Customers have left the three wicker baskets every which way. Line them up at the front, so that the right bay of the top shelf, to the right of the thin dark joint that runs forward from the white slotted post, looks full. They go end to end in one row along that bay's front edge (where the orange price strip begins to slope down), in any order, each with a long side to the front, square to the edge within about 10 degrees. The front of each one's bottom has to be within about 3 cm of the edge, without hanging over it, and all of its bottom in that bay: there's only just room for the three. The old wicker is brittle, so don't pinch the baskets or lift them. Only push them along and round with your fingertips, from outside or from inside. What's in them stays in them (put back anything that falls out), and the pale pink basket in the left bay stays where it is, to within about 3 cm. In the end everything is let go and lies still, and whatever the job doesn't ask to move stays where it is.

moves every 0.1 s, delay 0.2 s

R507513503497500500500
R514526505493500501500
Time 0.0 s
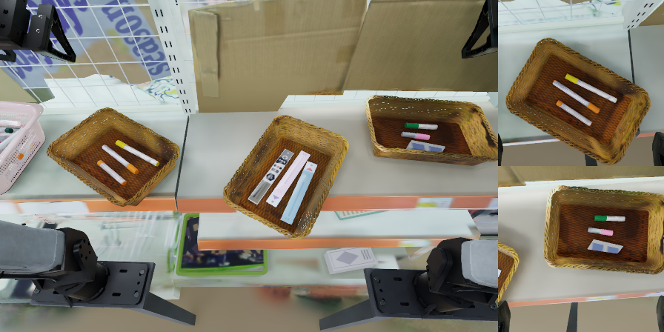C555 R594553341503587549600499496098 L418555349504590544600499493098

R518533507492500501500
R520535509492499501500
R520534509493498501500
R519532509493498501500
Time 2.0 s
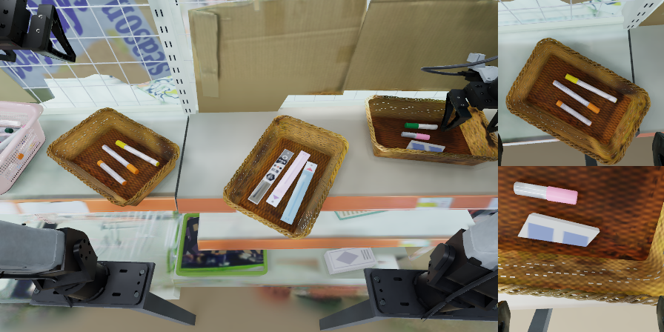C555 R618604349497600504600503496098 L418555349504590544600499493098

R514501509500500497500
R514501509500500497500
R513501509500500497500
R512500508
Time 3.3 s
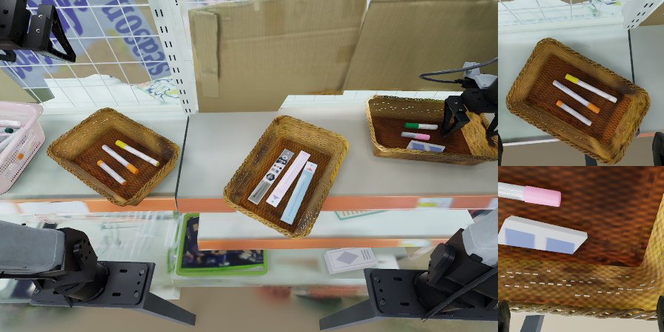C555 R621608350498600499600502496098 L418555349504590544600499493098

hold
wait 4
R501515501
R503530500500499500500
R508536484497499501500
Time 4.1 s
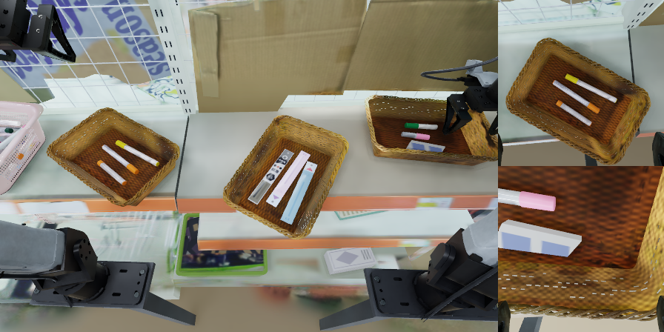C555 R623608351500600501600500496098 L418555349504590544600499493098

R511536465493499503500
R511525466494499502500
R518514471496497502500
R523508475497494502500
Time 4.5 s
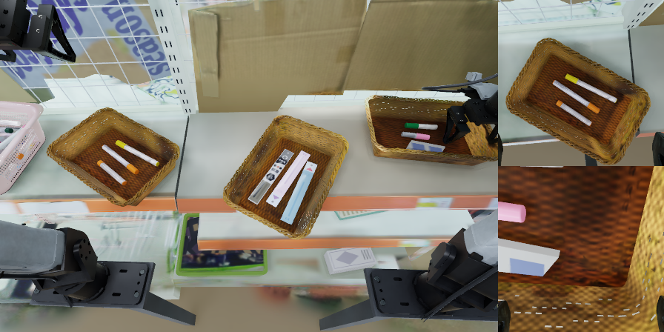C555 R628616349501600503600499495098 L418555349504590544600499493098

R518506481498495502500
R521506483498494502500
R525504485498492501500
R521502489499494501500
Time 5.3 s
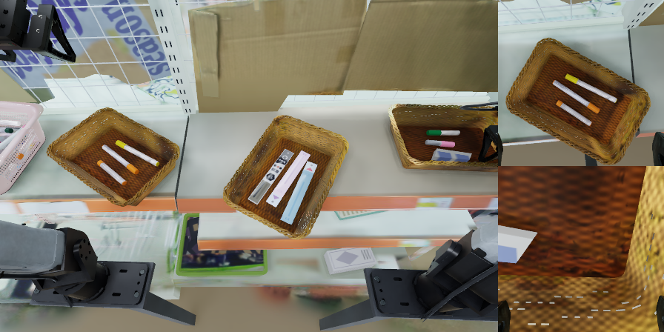C555 R646619339501600502600499502098 L418555349504590544600499493098

R526501488498493502500
R521501491499494502500
R523501488499494502500
R526501488499493502500
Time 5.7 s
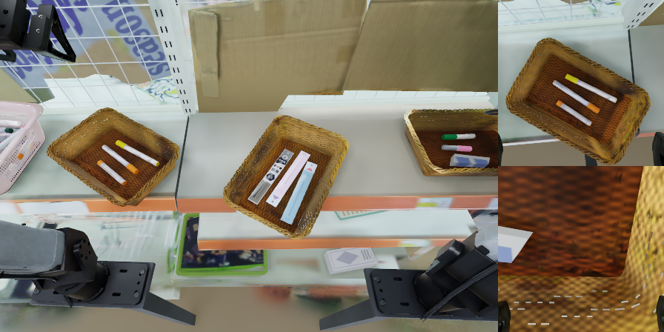C555 R656619336502600502600498506098 L418555349504590544600499493098

R520502492499495502500
R493502493502498503500
R466502496505501503500
R451501496507503504500
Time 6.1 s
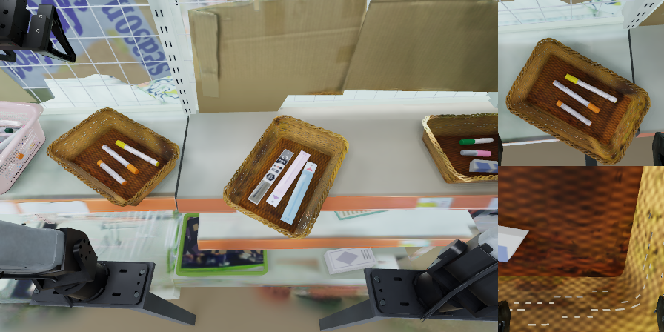C555 R665619332502600502600498509098 L418555349504590544600499493098

R447493498510505504500
R449490503511506503500
R452492504510506504500
R457495504509506505500
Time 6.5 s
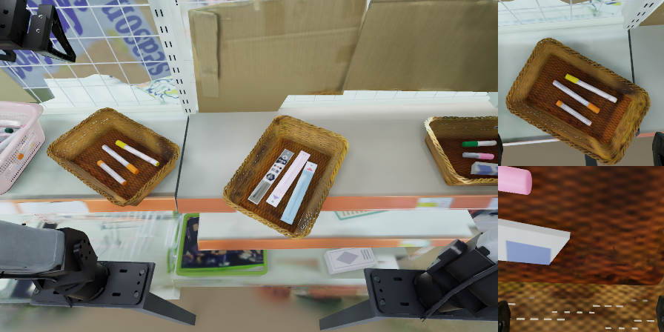C555 R656621329502600506600498507098 L418555349504590544600499493098

R465497503507505505500
R470498499506503504500
R474498496505502504500
R476497494505501504500
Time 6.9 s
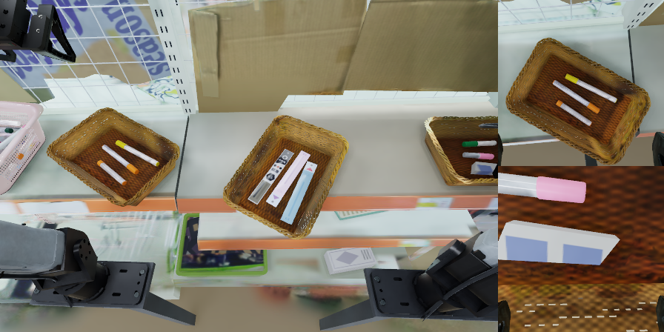C555 R648620330502599513600497502098 L418555349504590544600499493098

R478497495505501503500
R479497495504501503500
R479498494504501504500
R480499493503501504500
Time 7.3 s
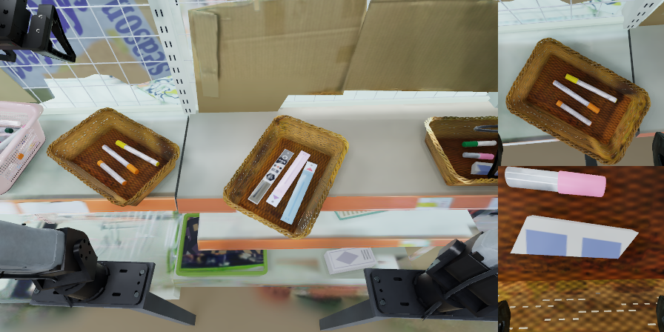C555 R644619328502599516600497501098 L418555349504590544600499493098

R481500493503501504500
R484499495503501503500
R486499496502501503500
R488500496502501503500
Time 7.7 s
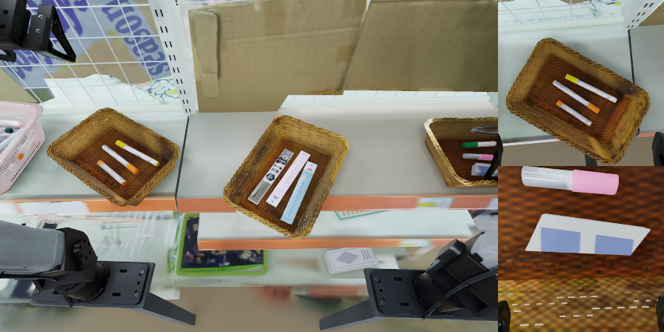C555 R642619327502598518600498501098 L418555349504590544600499493098

R488500497502501503500
R488500497502501503500
R490499498502501503500
R494499499
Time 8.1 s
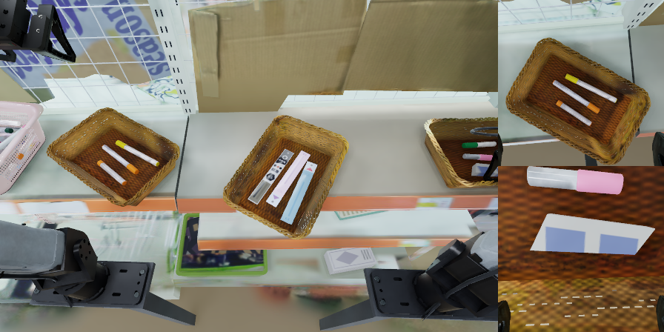C555 R641619327501598518600498501098 L418555349504590544600499493098

R496500499
R497500499
hold
hold
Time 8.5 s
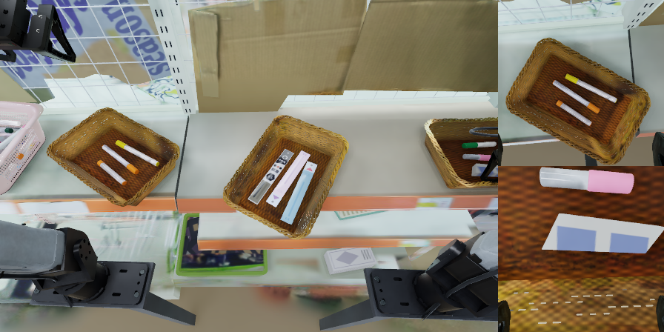C555 R639619327500598520600500501098 L418555349504590544600499493098

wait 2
R500498512
R499495525
R502481529
R504468529
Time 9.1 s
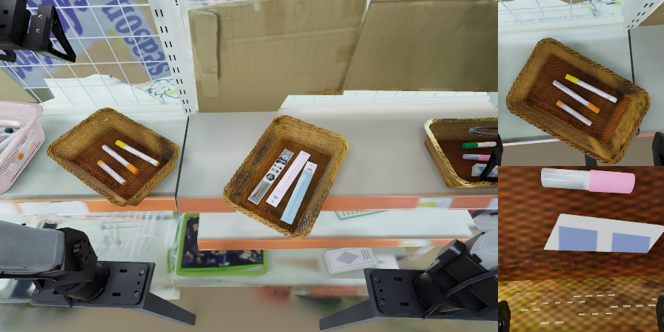C555 R638619327499598520600501500098 L418555349504590544600499493098

R506463525
R493469520500493497500
R477477515500486497500
R476484511500485497500
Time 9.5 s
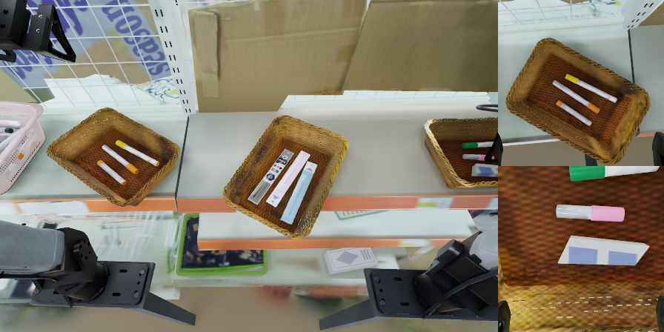C555 R638609333498598520600502500098 L418555349504590544600499493098

R473484509502485496500
R467488506501485497500
R458491503500483498500
R467495502499486499500
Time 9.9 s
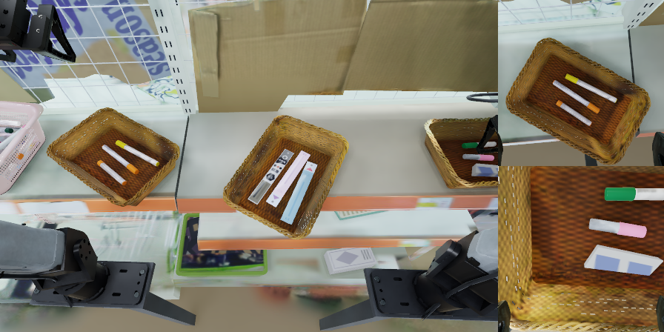C555 R629604336497598521599501511098 L418555349504590544600499493098

R467497502499488499500 L504510501499503501500
R463499502499488499500 L507520502497505501500
R456499501499487499500 L510527502496508501500
R468498501499491499500 L508518500498507501500
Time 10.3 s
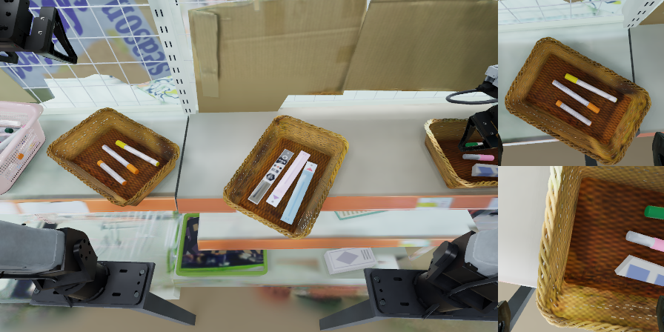C555 R617601337495598521597500524098 L418557349504590542600499492098

R468499500498492499500 L509517500499507501500
R464501500498491499500 L511518501499508501500
R457501499498490499500 L513523500498509501500
R470500499498493498500 L510516500499507501500
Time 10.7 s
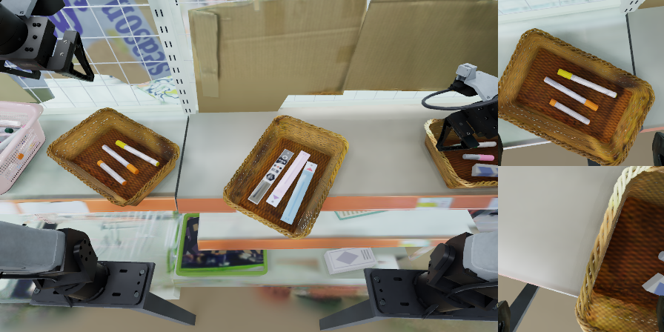C555 R605600338492598521593500536098 L420566350506593537599499486098

R470501499498494498500 L510516500500508501500
R466503500498493498500 L511518501500508501500
R459503499498492498500 L513524500498509501500
R471503499498494498500 L511516500499507501500
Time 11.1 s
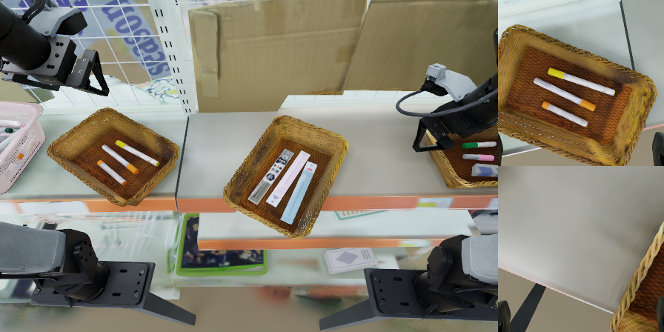C555 R592600339489597520589501545098 L423573350508594534598499479098

R472503499498495497500 L510517501499507501500
R468504500499494497500 L510521502499508501500
R460504500499492497500 L512527501497509501500
R472503501500494497500 L509521501497508501500
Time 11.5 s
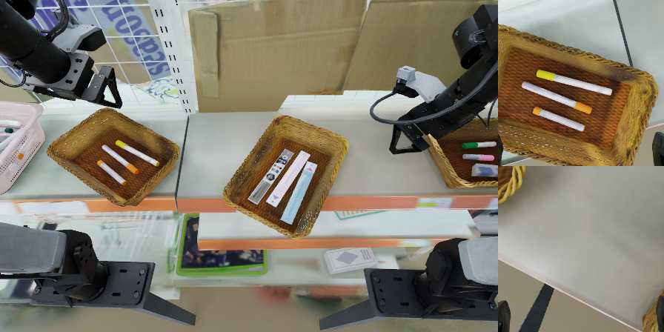C555 R580600339487598517585502553098 L427580351510595531596499472098

R472504503501494497500 L510522501497508501500
R468506505501493497500 L510524502497509502500
R460507504500491497500 L512529502496510502500
R471508504499494496500 L509523501496508502500
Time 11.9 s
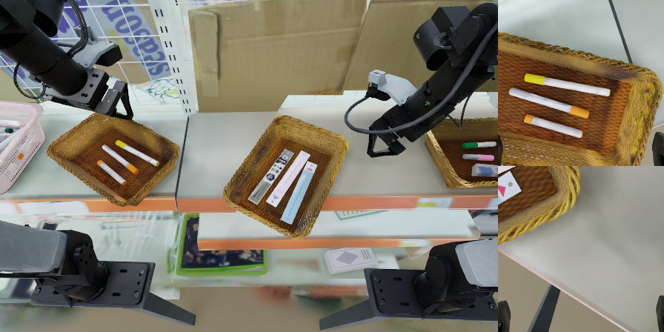C555 R569600338485598516580502560098 L429587351511595528594499466098

R471509506500493496500 L508523501496508502500
R469508509501491497500 L508523502497508502500
R466508509502490497500 L508525501496509502500
R468506510502491497500 L507523500496508503500
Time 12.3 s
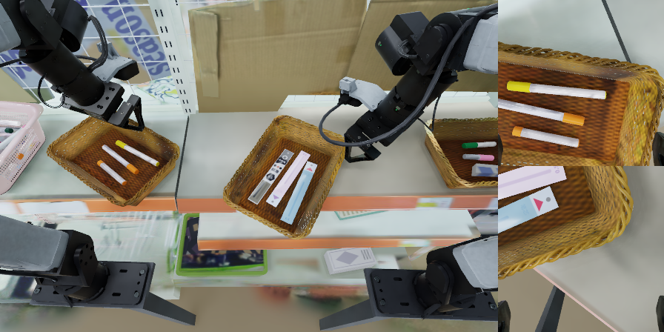C555 R556602337484598513573503568098 L433595352512597523591499458098

R479501511503494498500 L504514500498506502500
R482500513504494498500 L503512500498506502500
R483501514504493498500 L503512500498506502500
R481503513504492498500 L503514500498506502500
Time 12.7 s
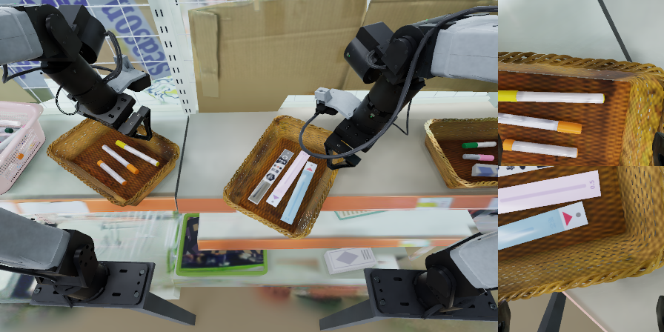C555 R548606337483598509567504574098 L435601352512598519588499452098

R483503512504492498500 L503513500498506502500
R485501512504492498500 L503510500499505502500
R486501512504492498500 L503509500499505502500
R486501513504492499500 L503509500498504501500
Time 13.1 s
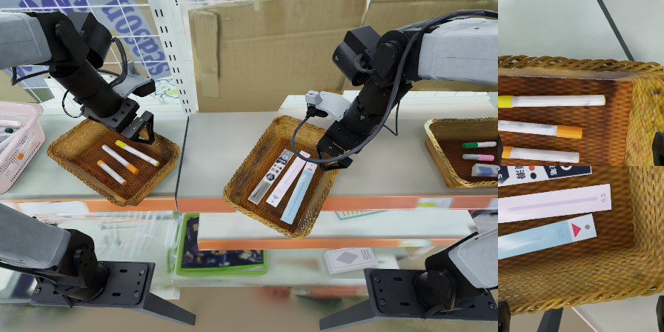C555 R544607337483598509563504578098 L435604352511598516585499448098

R485501513504492499500 L502510500498504501500
R486500512504493498500 L502509500499504501500
R488499512504494499500 L502506500499503501500
R490498512504495499500 L502504500499503501500
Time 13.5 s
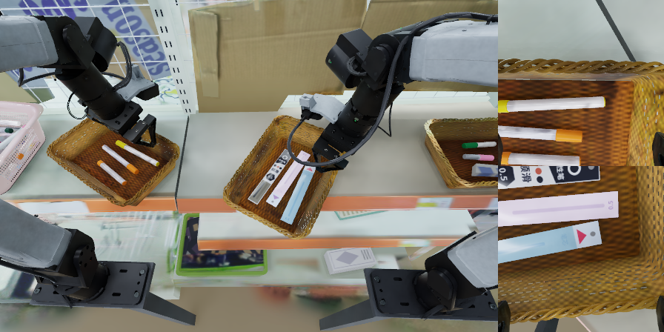C555 R542608337483598508560504580098 L436606352511598515584499446098

R492498512504495499500 L502503500
R492498512504496499500 L501502500
R492498512504496499500 L501502500
R492498512504496499500
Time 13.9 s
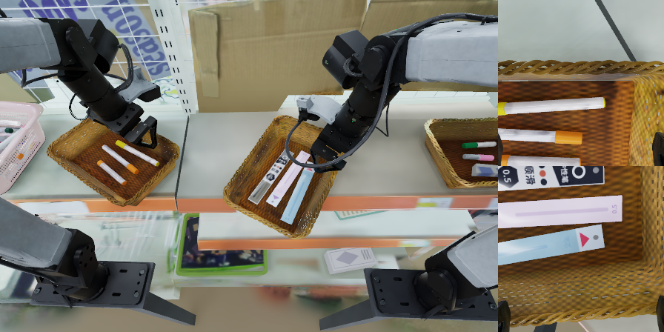C555 R541609337483598508559504581098 L436607352511598514583499444098

R495498508503497498500
R498499505502498498500
R499499503
hold
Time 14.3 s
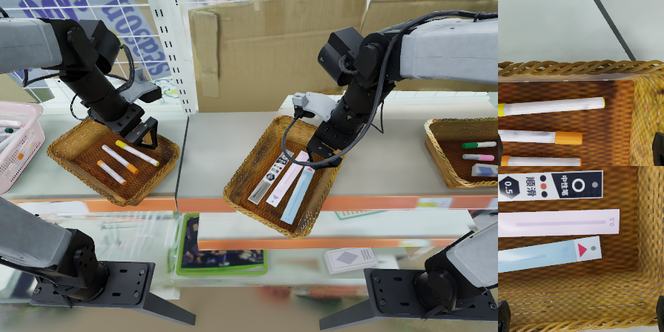C555 R539608340483598509556502583098 L436608352511598514582499443098

hold
hold
hold
R498513501
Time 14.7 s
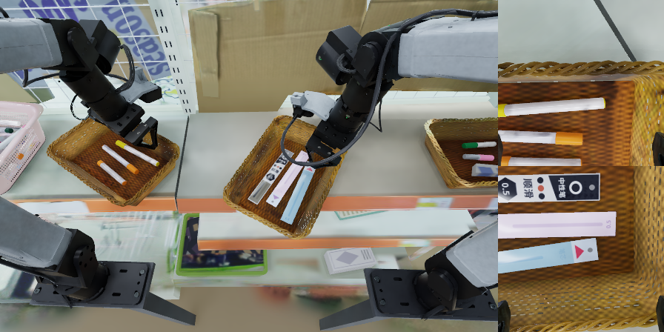C555 R539608340484598510556501583098 L436608352511598514582499443098

R496525501
R509532497498499500500
R524537489495500498500
R536528485495504498500
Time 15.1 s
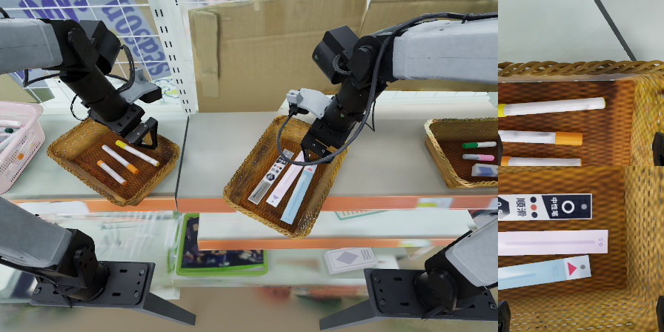C555 R537610344481597515555498583098 L436608352511599514582499443098

R543519485496510498500
R544510481497515499500
R541502481499518500500
R518502495501514503500
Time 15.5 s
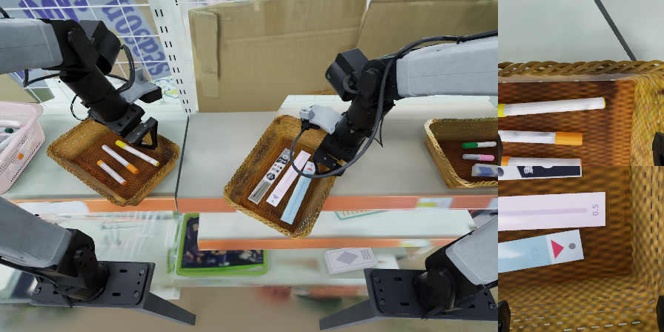C555 R546618341484598512559500581098 L436608352511599514582499443098

R495504508501509504500
R482506515501505505500
R475505519501503505500 L500510501
R468500525503502507500 L501520502
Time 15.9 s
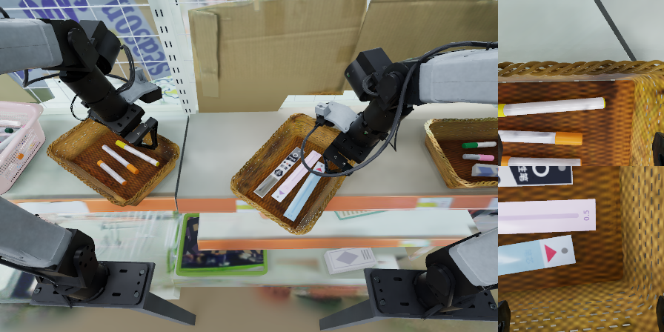C555 R550618342484597517567498574098 L436608352511599514582499443098

R467498525503501508500 L501526500
R468499524503501508500 L510523502
R467500524502501509500 L520517506
R466500523502501509500 L525514508
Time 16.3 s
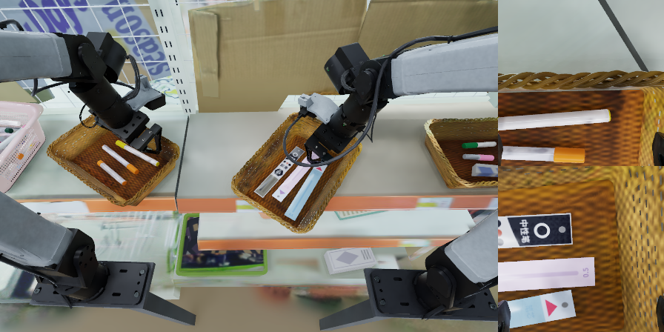C555 R541619352479595522566497575098 L437614353511598514582499443098

R487500523501506507500 L529508511500493500500
R509500523499512505500 L532502515500488500500
R526499523499516504500 L536497522501485499500
R537499526499519503500 L538492529503483498500
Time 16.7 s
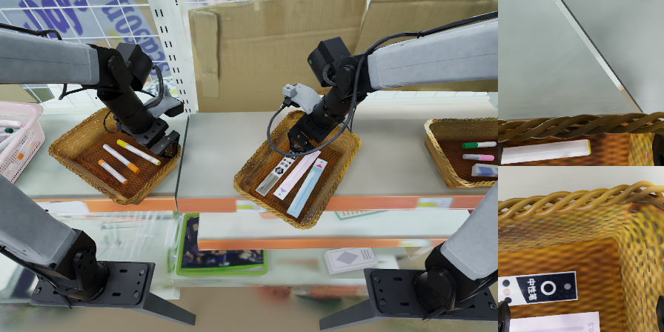C555 R533619360474593527567497575098 L446620354509599512581500441098

R530500518498515503500 L526491524503485498500
R531501516498515502500 L525491524503485498500
R535502515498516502500 L528492527503484499500
R530502512498514501500 L523492523502487499500
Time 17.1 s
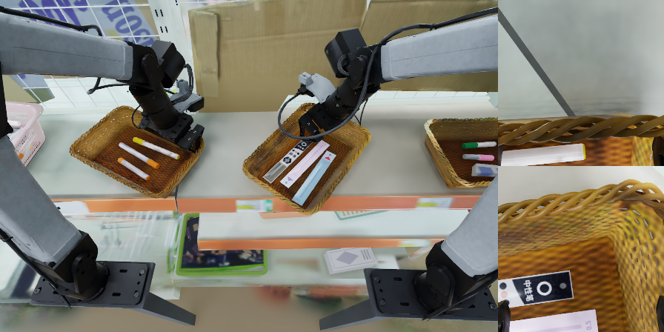C555 R542618367477592531577498564098 L457621359508599513586499449098

R534502512499515501500 L525493523502487499500
R537502512499517501500 L526492526502485499500
R533502510499515501500 L523492524503488499500
R533502509499514501500 L509493501502490499500
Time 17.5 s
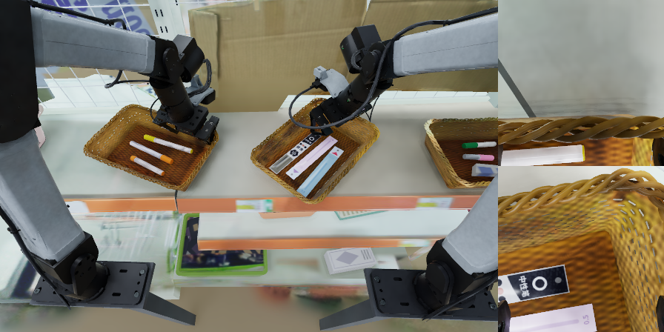C555 R551618371479592533584499555098 L465621364506599514591500458098

R532501508499514501500 L495492480502493499500
R536501509499515501500 L489492468502494499500
R538501508500516501500 L488486465503495499500
R538502506499516500500 L490483467505496498500
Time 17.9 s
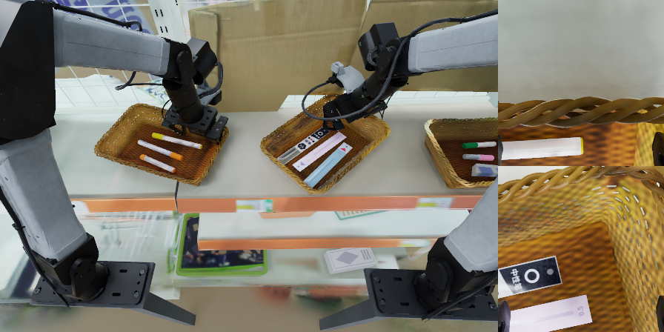C555 R560618373483592535590500545098 L467623362505599512593500464098

R538502505499516500500 L489486467505496498500
R543502503499517500500 L498488469504494499500
R548502503499519500500 L507489472503492499500
R539502502499516500500 L509490483503493499500
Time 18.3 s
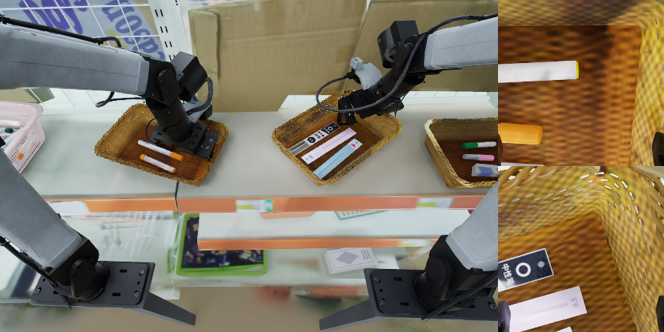C555 R570618375487592537594500533098 L464622349505599513594500465098

R524502485497511500500 L514492491503491498500
R511502469494506499500 L520492497502490499500
R508502456492505499500 L527492497502489499500
R507500448491504499500 L531492501502488498500
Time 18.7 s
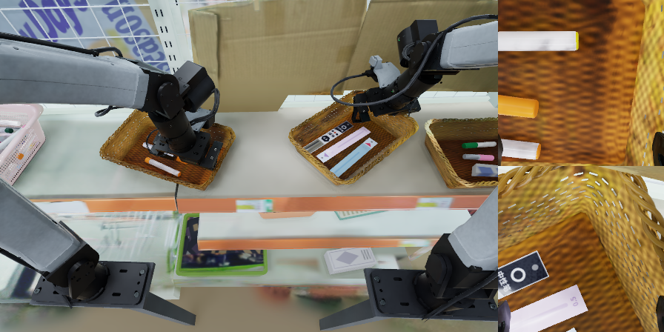C555 R579619375492593537598500522098 L467621342504599515595501468098

R506499447492504499500 L533493505502487498500
R505500447492504499500 L532492506502487498500
R505502446492503498500 L533492507503487498500
R504502446491503498500 L534492508503487498500
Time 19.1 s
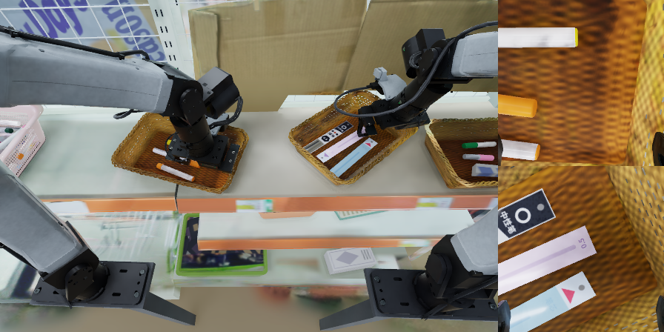C555 R580618361494595529598500521098 L477621340502599515597502475098

R504503446491503498500 L534492508502487498500
R504505446493508499500 L538492509502486498500
R504506445495513500500 L542492510503485498500
R504507455496513500500 L533493509503488498500
